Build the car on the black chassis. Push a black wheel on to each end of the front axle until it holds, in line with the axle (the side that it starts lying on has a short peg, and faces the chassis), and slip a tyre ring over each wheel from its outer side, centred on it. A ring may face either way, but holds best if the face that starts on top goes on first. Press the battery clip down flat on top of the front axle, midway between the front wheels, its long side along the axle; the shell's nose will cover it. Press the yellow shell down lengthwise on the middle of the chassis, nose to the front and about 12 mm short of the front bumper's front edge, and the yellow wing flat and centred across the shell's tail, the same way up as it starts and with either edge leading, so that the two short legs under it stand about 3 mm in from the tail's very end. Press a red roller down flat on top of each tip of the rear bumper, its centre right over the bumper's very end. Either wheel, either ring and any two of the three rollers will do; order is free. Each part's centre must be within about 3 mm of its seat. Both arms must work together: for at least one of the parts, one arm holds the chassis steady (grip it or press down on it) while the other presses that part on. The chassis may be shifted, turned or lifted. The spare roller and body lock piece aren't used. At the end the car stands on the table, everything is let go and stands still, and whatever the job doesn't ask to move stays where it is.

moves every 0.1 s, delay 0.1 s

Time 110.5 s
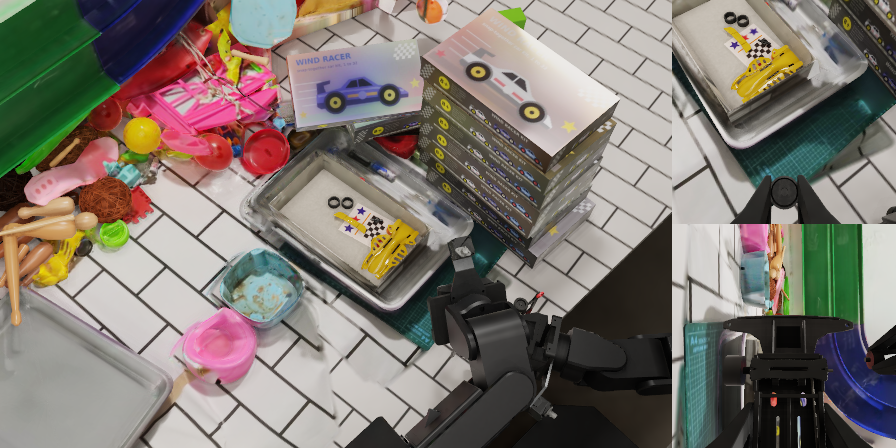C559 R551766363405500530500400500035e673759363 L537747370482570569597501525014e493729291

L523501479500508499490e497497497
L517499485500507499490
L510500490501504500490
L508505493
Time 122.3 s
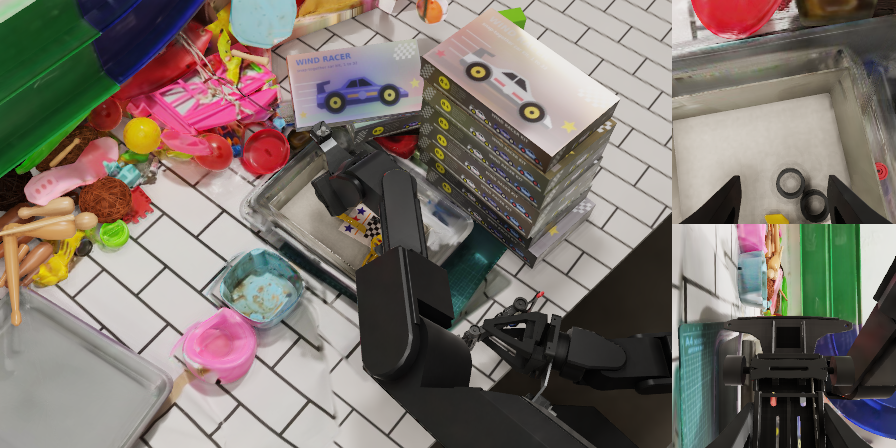C559 R551765363405500530500400500035e673759364 L494774431465583543577500564047e515718337

L499498501
hold
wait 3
L501503500
L503507501
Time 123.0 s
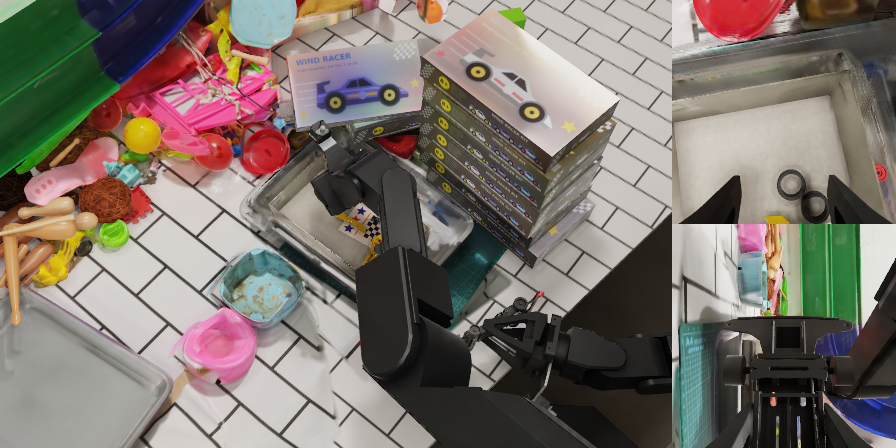C559 R551765363405500530500400500035e673759364 L494774431464583543577500564047e516718337

L504514500
L505518499
L504521497
L503520496
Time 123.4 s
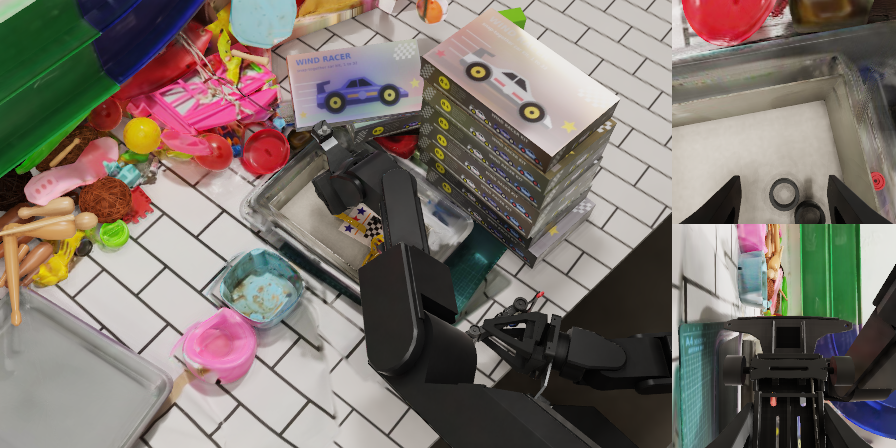C559 R551765363405500530500400500035e673759364 L494776433464582545578500563047e517718338

L503519494
L504518494
L504519494
L505521494
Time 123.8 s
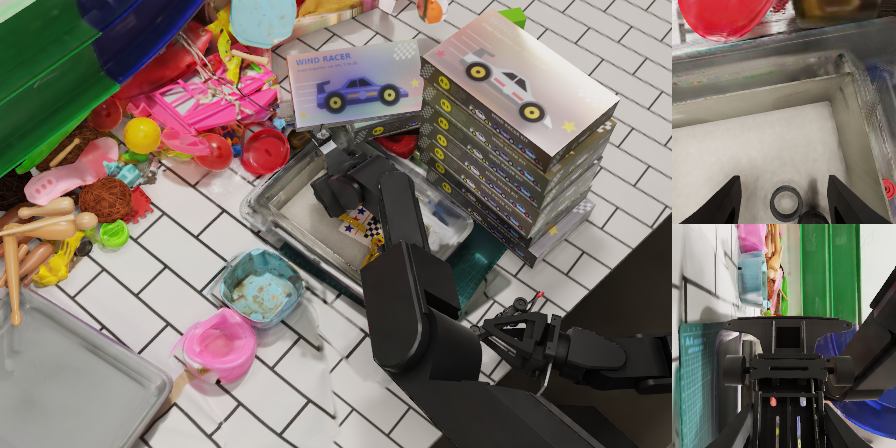C559 R551765363405500530500400500035e673759364 L494778433463581545577500563047e519718339

L506521493
L506518493498499499500
L505515494e504503501
L506513495
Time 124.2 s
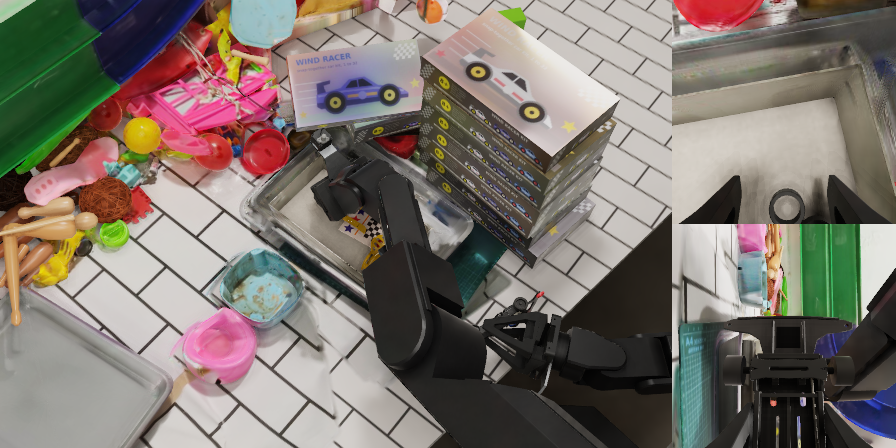C559 R551765363405500530500400500035e673759364 L494781433464582545577499564047e520718340

L503509495
L502507496
L502507496
L503507496
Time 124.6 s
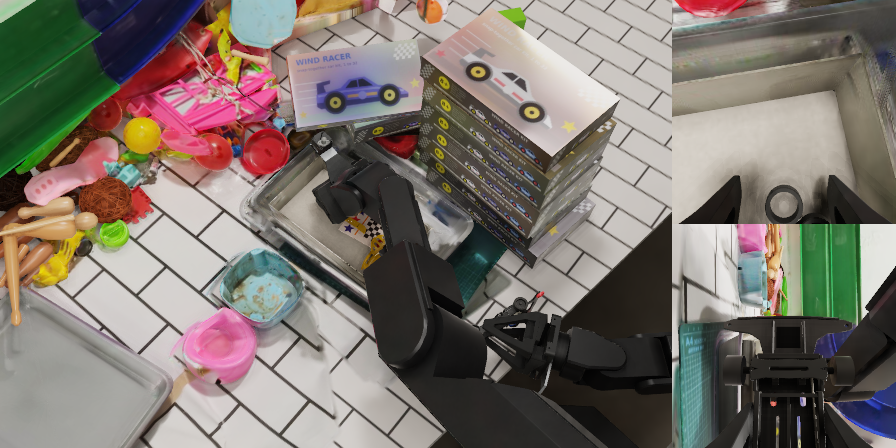C559 R551765363405500530500400500035e673759364 L494782433464582544577499564047e520718340

L503506497
L502504498
hold
hold
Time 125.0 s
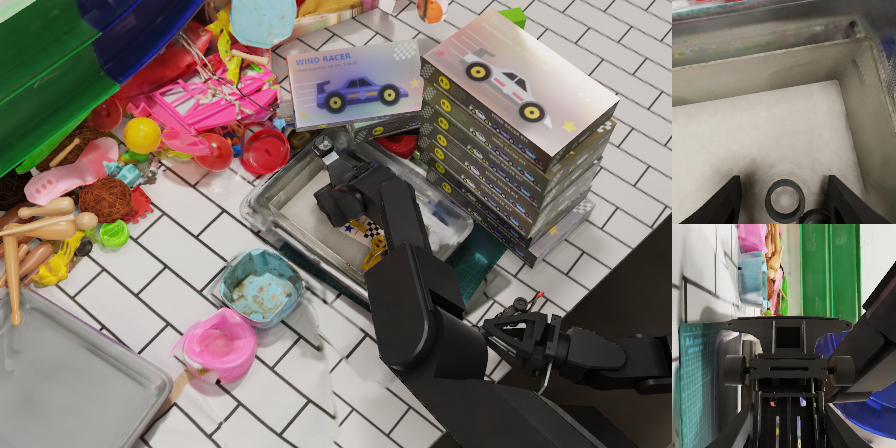C559 R551765363405500530500400500035e673759364 L495784432464583543577500564047e521718340

hold
L500500500500500500495
L500500500500500500495
L500500500500500500492
L500500500500500500492
L500500500500500500492
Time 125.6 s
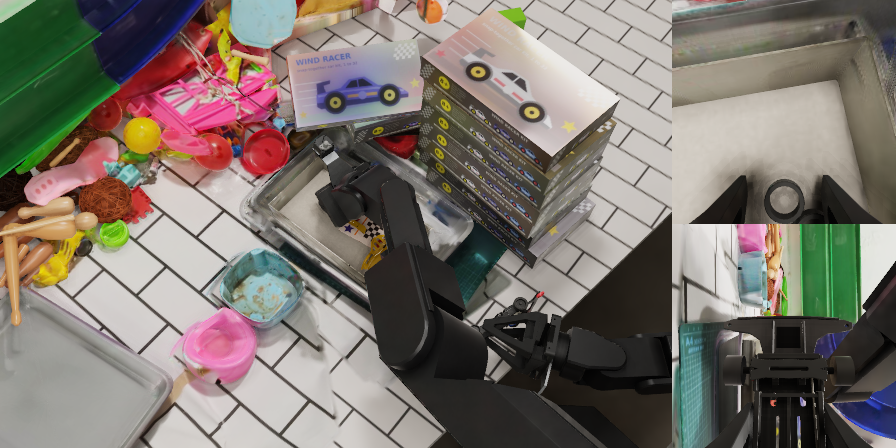C559 R551765363405500530500400500035e673759364 L495784432464582543577500564036e521718340

L500501499500500500492
L500500500500500500492
L500501500500500499492
L499501499500500500492
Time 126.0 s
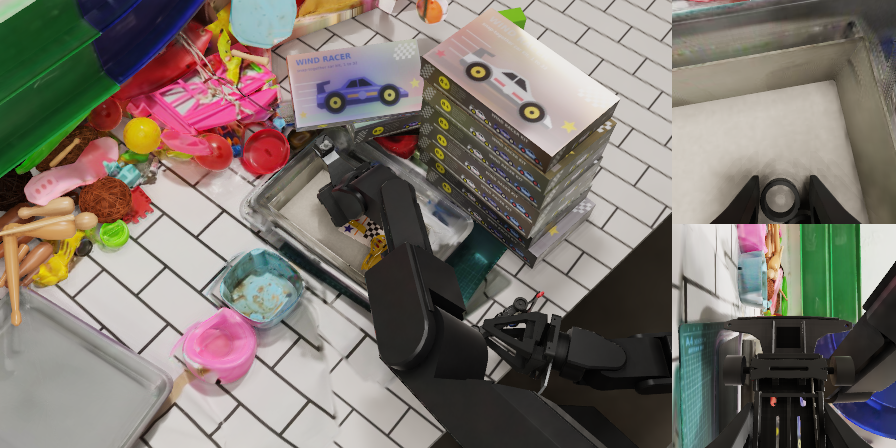C559 R551765363405500530500400500035e673759364 L495784432464582544577500564026e521718340

L499500499500499500492
L500501499500500500492
L500501500500500499492
L500501500500500499495
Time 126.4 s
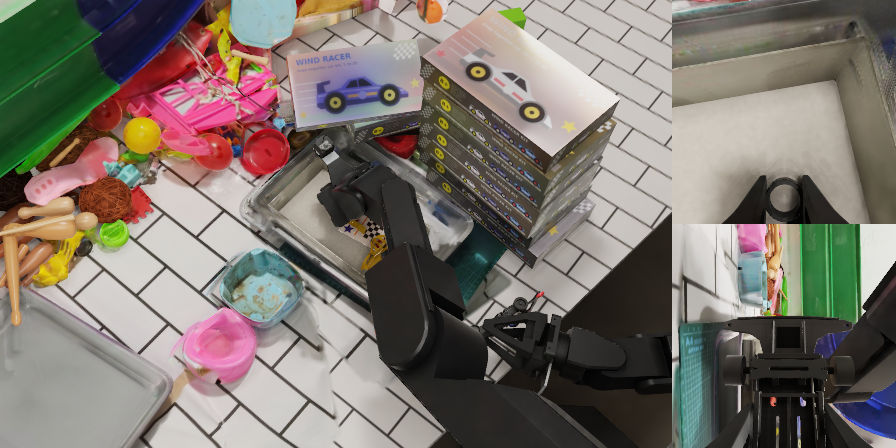C559 R551765363405500530500400500035e673759364 L495784432464582543577500564019e521718340

L499500499500500500495
L499500499499499500506
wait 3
L499498501
L498497502
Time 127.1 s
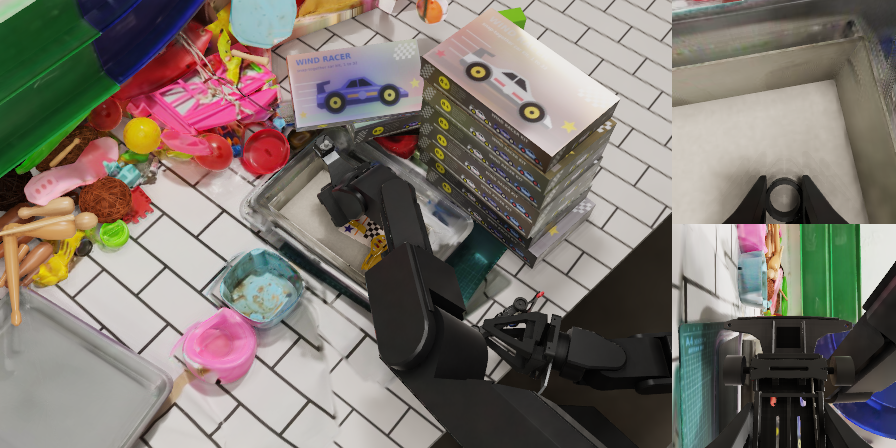C559 R551765363405500530500400500035e673759364 L495784432464583543577500564019e521718340

L498495502
L496493502
L496490503
L496487504
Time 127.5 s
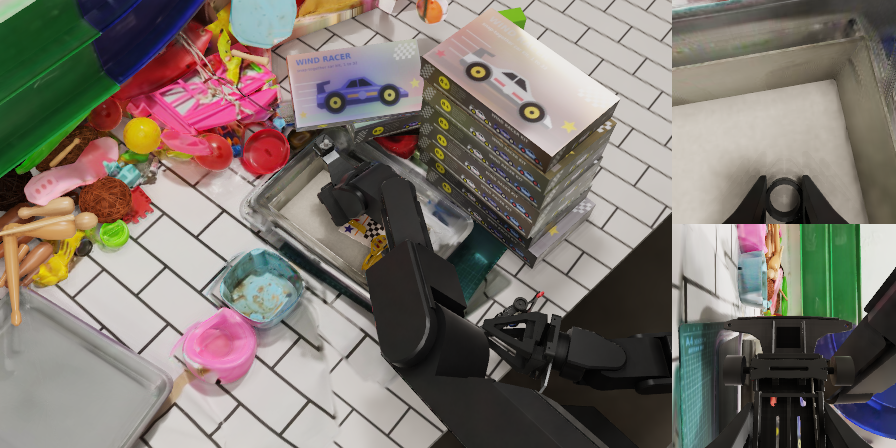C559 R551765363405500530500400500035e673759364 L495784432464583542577500564019e521718341

L496481504
L497474505
L497461506504503502500
L494453504504503503500
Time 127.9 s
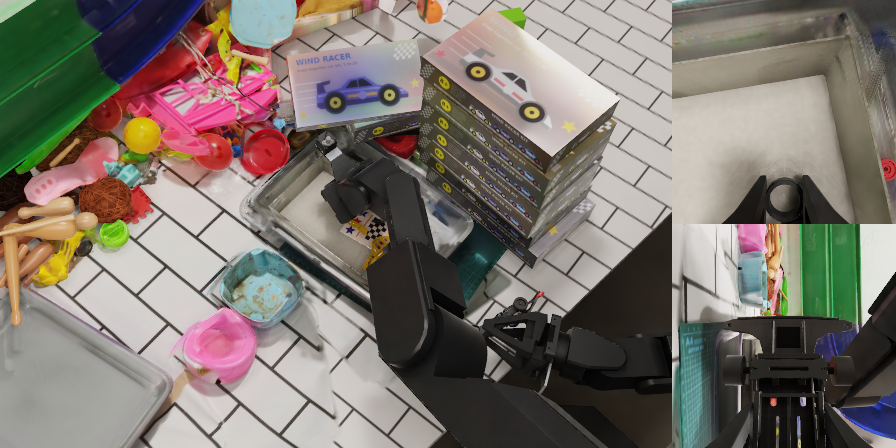C559 R551765363405500530500400500035e673759364 L497781431466585540576500565019e519718339

L499444496506506504500
L509439490508510505500
L518450484509512504500
L523467479507510503500
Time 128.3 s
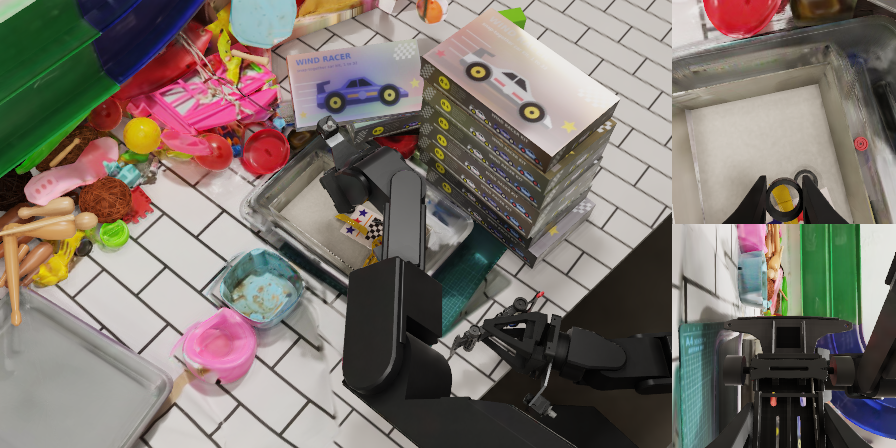C559 R551765363405500530500400500035e673759364 L497764426466583545580499561019e509718331

L528480476505510502500
L522491483503508501500
L518491480503506502500
L518490475504506502500
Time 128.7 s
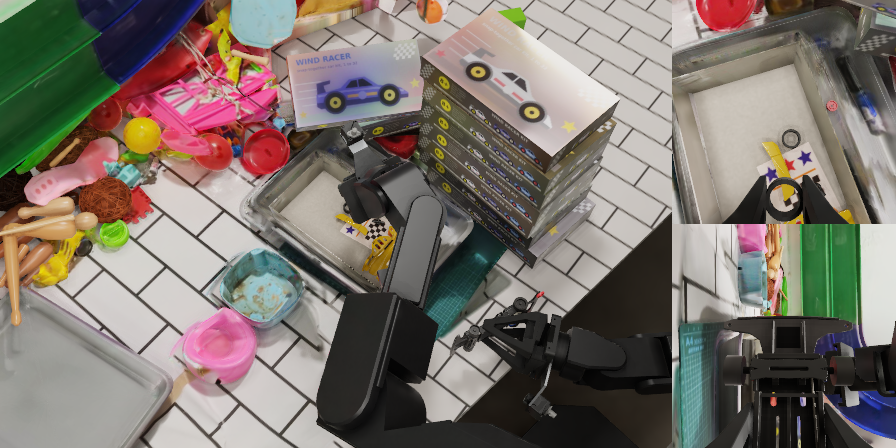C559 R551765363405500530500400500035e673759364 L505757419469579552585498553019e502720321

L525492468504509502500
L517496477502506501500
L519493479503507501500
L521489475504507502500
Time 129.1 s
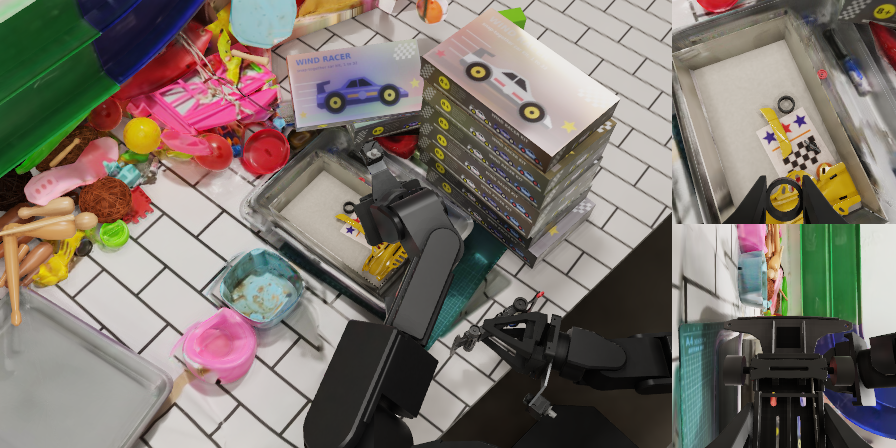C559 R551765363405500530500400500035e673759364 L512755410472577557588498547019e498722314

L525491466504508502500
L518496476502506501500
L519494477503506500500
L520491474504506501500
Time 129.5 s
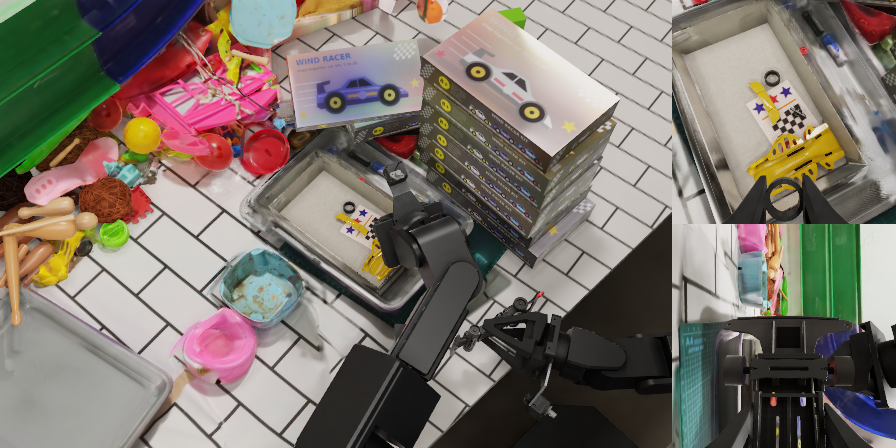C559 R551765363405500530500400500035e673759364 L519752400474575561592498540019e496724307

L524492466503508501500
L518496476502506501500
L518493477503506501500e498507484
L520492472503506502500e498508482
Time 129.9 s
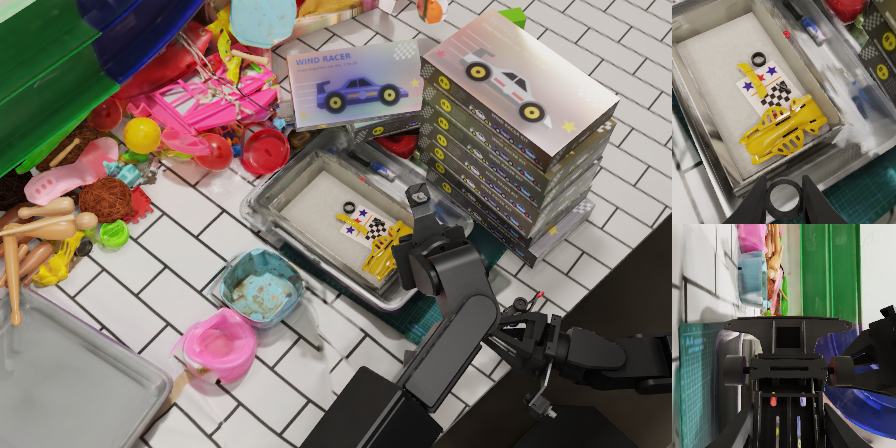C559 R551765363405500530500400500035e673759364 L525750391477572565594499534019e494725301

L525494465502508500500
L518495476502506500500
L517492476503505501500
L520492472503506501500
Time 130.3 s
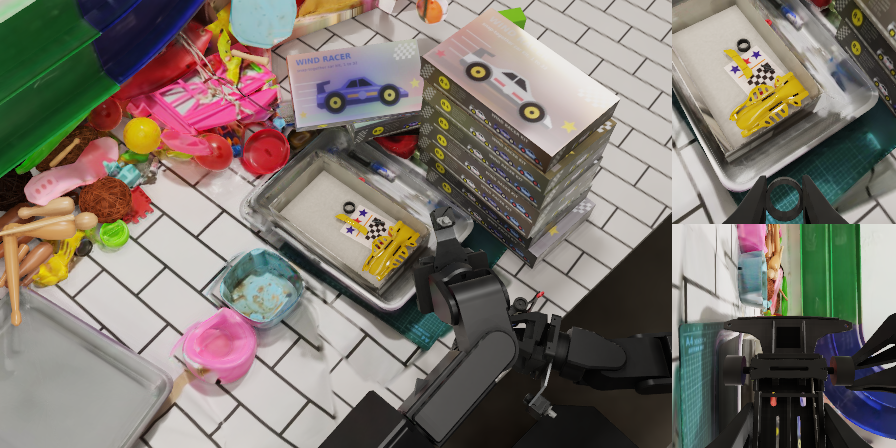C559 R551765363405500530500400500035e673759364 L532748382481570569596499528019e494727296

L526494465502509500500
L517495475502506500500
L517497476502505500500
L517498475503505501500
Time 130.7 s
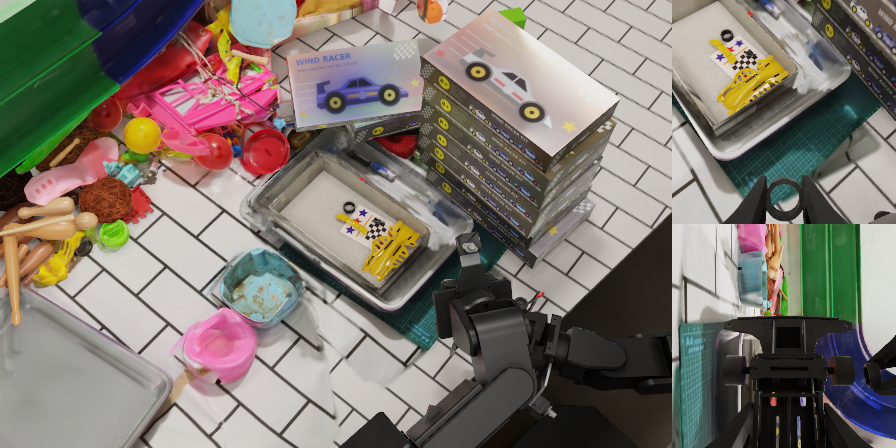C559 R551765363405500530500400500035e673759364 L539746373485567572598500521019e493728292

L520502472501507500500
L513501479501504500500
L509502486
L508506488501502500500
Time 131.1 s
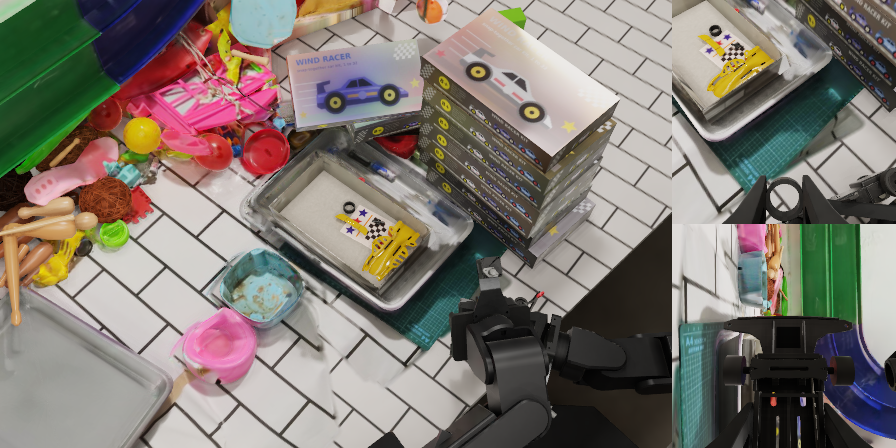C559 R551765363405500530500400500035e673759364 L544747366488565575599501516019e494730289

L507509488
L504507489500502500500
L503504491
L502502493
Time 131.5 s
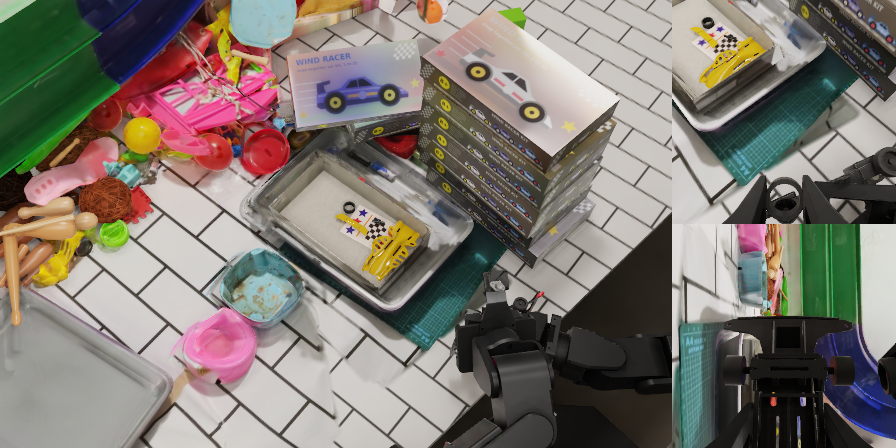C559 R551765363405500530500400500035e673759364 L546750363489565575599501514019e495733286

L502504494
L501505496e503506489
L501508495e503506487
L498506496
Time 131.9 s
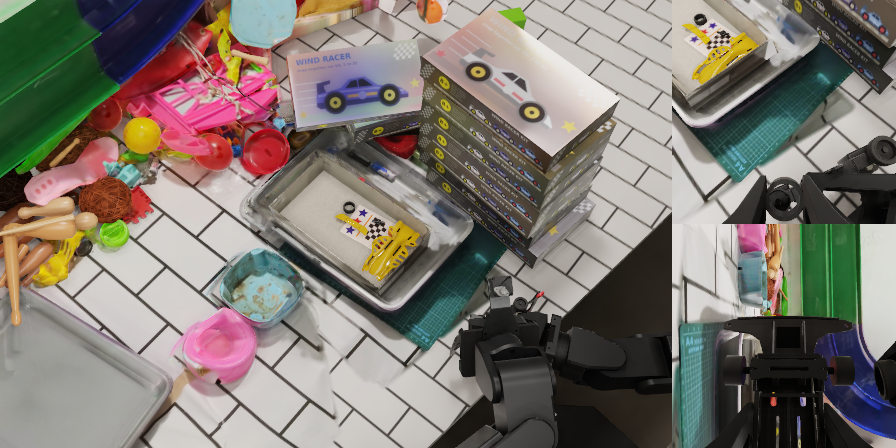C559 R551765363405500530500400500035e673759364 L548751362491565575599500512019e496734285

L495502498
L495500499
L496500499
L496500499
L497500499
L497500499
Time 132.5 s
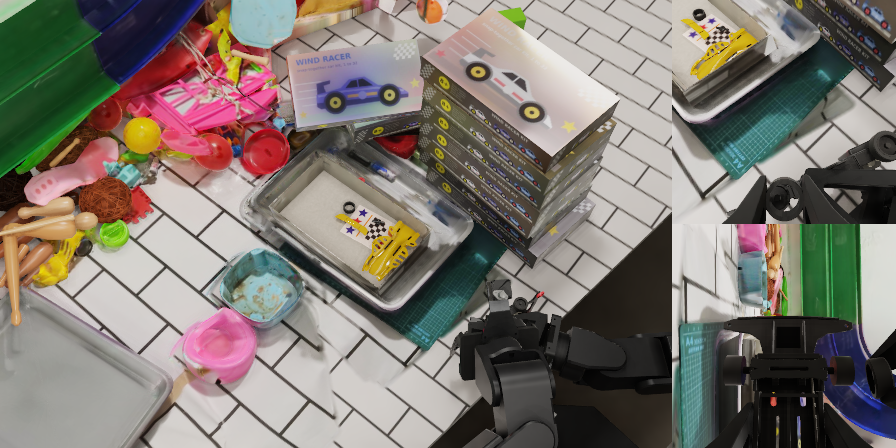C559 R551765363405500530500400500035e673759364 L548752361490565575599500513019e496735283

hold
hold
hold
hold
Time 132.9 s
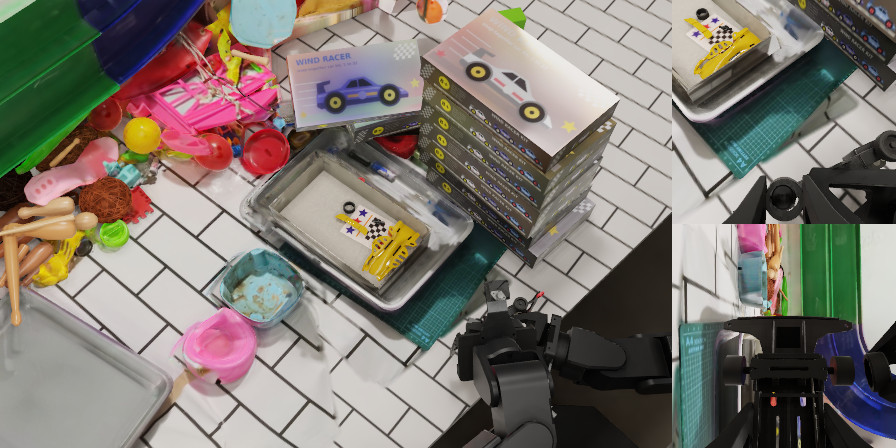C559 R551765363405500530500400500035e673759364 L547752361490565575599500513019e496735282

hold
L500502498
L500503496
L500507496
L502508498
L501507500
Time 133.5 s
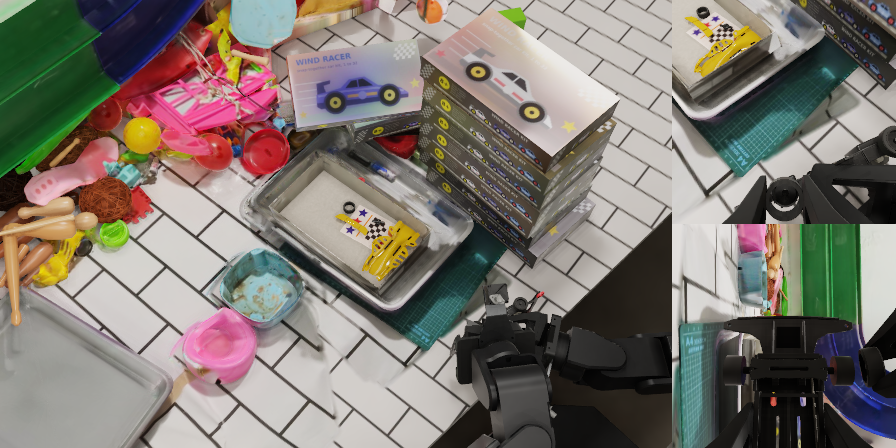C559 R551765363405500530500400500035e673759364 L547753361490565576599500513019e496735281

L500506502
L500504503
L500502504
L501501505
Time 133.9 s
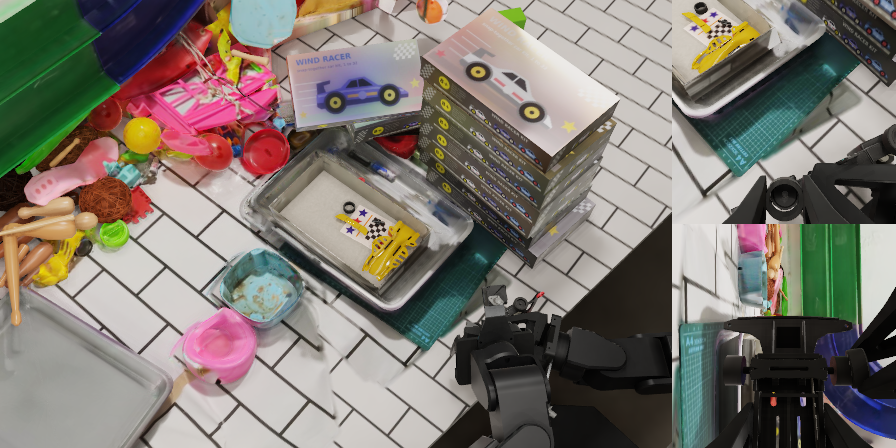C559 R551765363405500530500400500035e673759364 L547755361490565575599500513019e496736280

L501501506
L500501505
L499500505
L500500504
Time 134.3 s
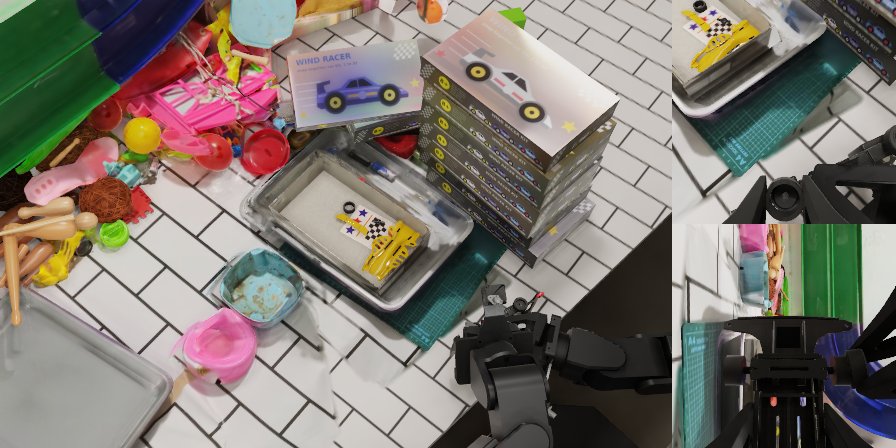C559 R551766363405500530500400500035e673759364 L547756361490566575599500513019e496736281

L500499504
L500499504
L500499504
L500498504
L500499503
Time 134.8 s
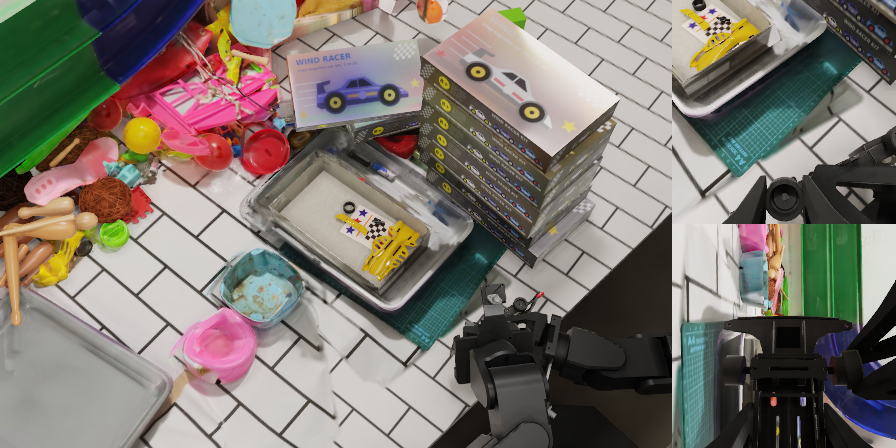C559 R551766363405500531500400500035e673759364 L547756361490566575599500513019e496736281

L501499502
hold
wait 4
L500499501495501499500
L500499500490501499500
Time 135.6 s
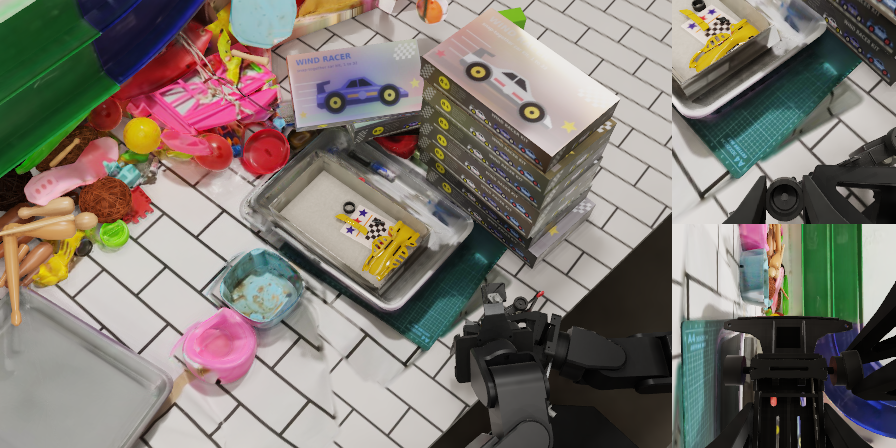C559 R551766364405500530500400500035e673759364 L547756362490567574599500513019e496735282

L499498502489500499500
L500499501490500499500
L500501500489500498500
L499501500489500498500
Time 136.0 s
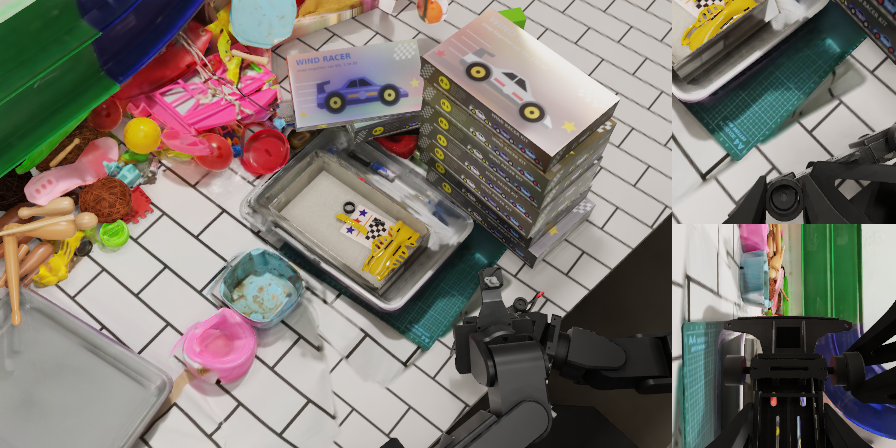C559 R551766363405500530500400500035e673759364 L547757362492578562599500513019e495732288

L499500500493500499500
L500500499e493487511
L500501497e493486509
L500500496
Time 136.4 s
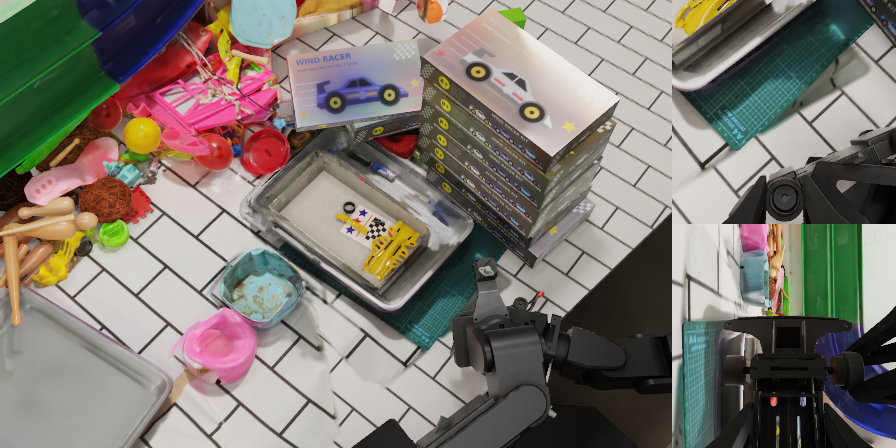C559 R551766363405500530500400500035e673759364 L547757362492583556599500514019e494729293

L501501496
L500501496
L500501496
L500500496
L500501496
L500500497
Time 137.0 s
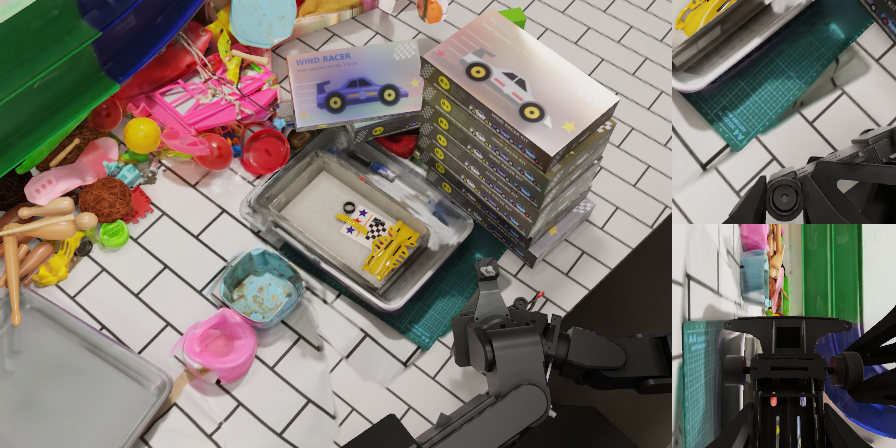C559 R551766364405500531500400500035e673759364 L547757362492583556599500513019e493727295

L501500498
L501499498
L501500498
hold
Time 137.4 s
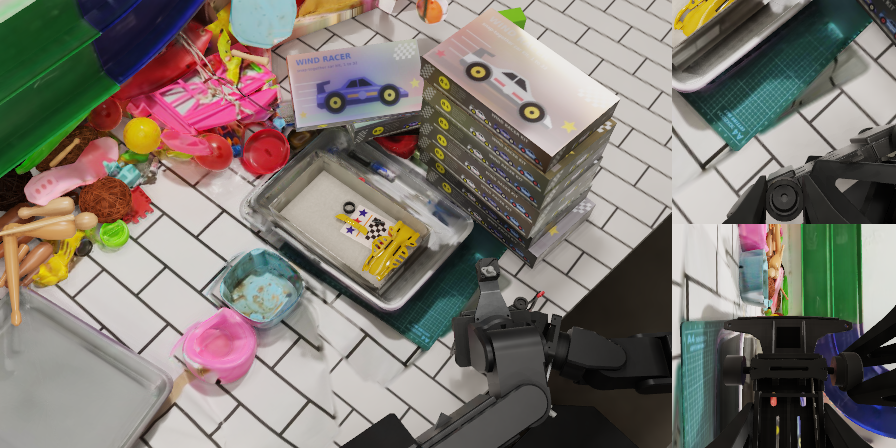C559 R551765364405500531500400500035e673759364 L547757362493583556599500513019e493727295

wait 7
L502502499
L501502499
L500501499e496492505
L499501500e495489506
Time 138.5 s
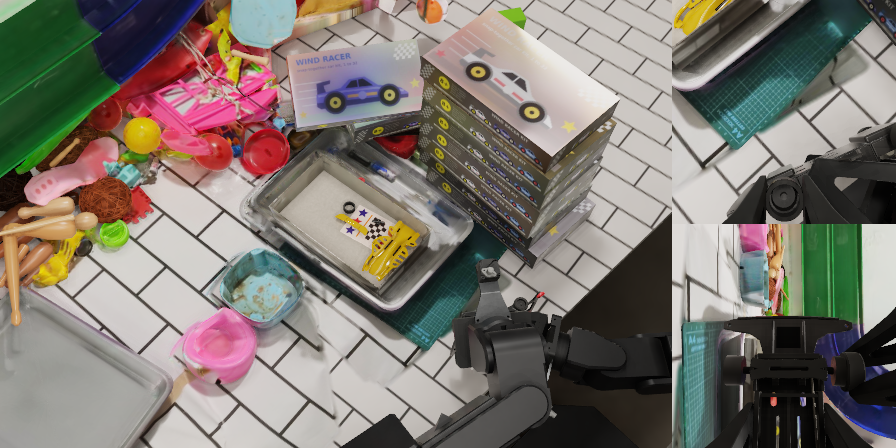C559 R551766363405500530500400500035e673759364 L547757362493583556599499514019e493727295

L498501500
L499500502
L500500502
L500500502
